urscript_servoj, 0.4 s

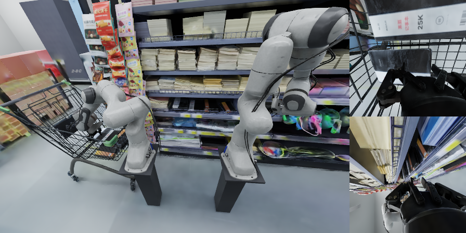R joints -97 0 36 -156 64 100 111, 322 -434 165, 62 70 -35, -23 -26 -94, 35. L joints 51 75 18 -73 -39 138 10, 300 909 -200, 7 -10 -99, -97 24 -10, 88. Camera -526 -7 689, 80 11 -58, 10 -99 -6
servoj([-1.6961, 0.0022, 0.6237, -2.7257, 1.1102, 1.7447, 1.9442]) # right
rq_move(153) # right
servoj([0.8850, 1.3139, 0.3121, -1.2661, -0.6787, 2.4120, 0.1730]) # left
rq_move(0) # left

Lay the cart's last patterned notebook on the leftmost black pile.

servoj([0.8788, 1.3005, 0.3137, -1.3051, -0.6641, 2.4197, 0.1619]) # left
